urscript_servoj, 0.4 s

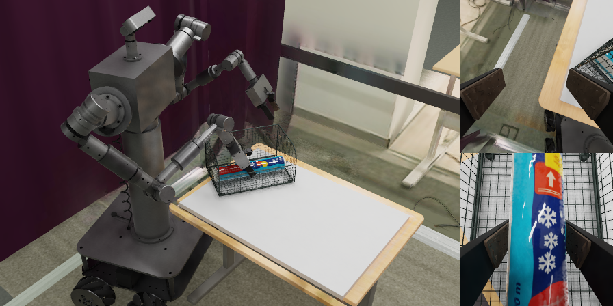R joints 142 -119 -121 -75 9 83 28, 360 138 36, 40 30 -87, 60 -80 0, 57. L joints 93 113 -86 -137 7 94 -12, 373 432 148, 58 -1 -81, 0 -100 1, 78. Camera 857 -1477 1270, -28 78 -56, 94 34 0
servoj([2.4768, -2.0760, -2.1116, -1.3141, 0.1565, 1.4540, 0.4969]) # right
rq_move(68) # right
servoj([1.6234, 1.9690, -1.4935, -2.3842, 0.1301, 1.6427, -0.2166]) # left
rq_move(0) # left

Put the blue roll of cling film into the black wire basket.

servoj([2.4767, -2.0717, -2.1101, -1.3148, 0.1631, 1.4526, 0.4877]) # right
rq_move(0) # right
